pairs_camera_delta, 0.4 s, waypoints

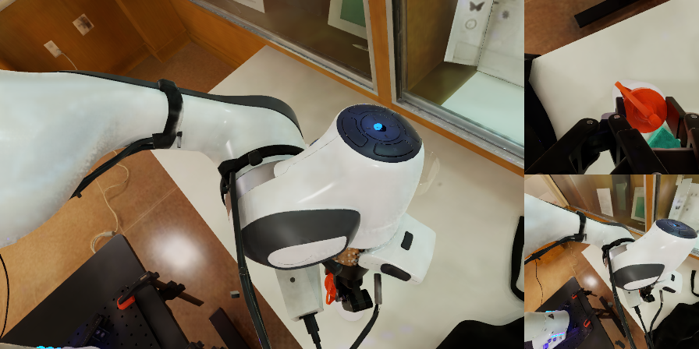R 119 173 548, 7 61 79, -24 -76 61, 41. Camera 730, -34 -53 -78

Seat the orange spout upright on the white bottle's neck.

position x=-2 y=+0 z=-2 grip=+28
